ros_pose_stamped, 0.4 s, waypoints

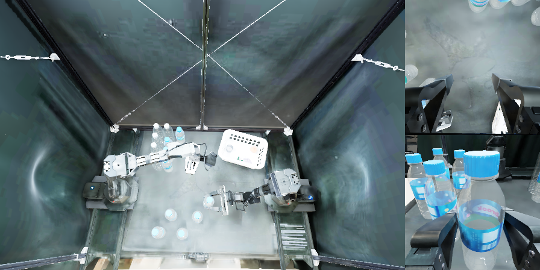R -63 -27 117, -11 99 -2, 99 11 1, 48. L 113 52 216, 1 1 -100, 99 -15 1, 57. Camera -230 13 1252, 45 -1 -90, 1 -100 2
right_pose: {position: {x: -0.0633, y: -0.0275, z: 0.1166}, orientation: {x: -0.474, y: -0.536, z: -0.470, w: 0.517}}
right_gripper: {position: 0.0484}
left_pose: {position: {x: 0.1131, y: 0.0518, z: 0.2160}, orientation: {x: -0.757, y: -0.654, z: -0.005, w: 0.001}}
left_gripper: {position: 0.0574}

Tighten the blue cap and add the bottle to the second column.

right_pose: {position: {x: -0.0156, y: -0.0005, z: 0.1202}, orientation: {x: -0.498, y: -0.509, z: -0.495, w: 0.499}}
right_gripper: {position: 0.0283}
left_pose: {position: {x: 0.0684, y: 0.0310, z: 0.2192}, orientation: {x: -0.730, y: -0.683, z: -0.001, w: -0.003}}
left_gripper: {position: 0.0579}
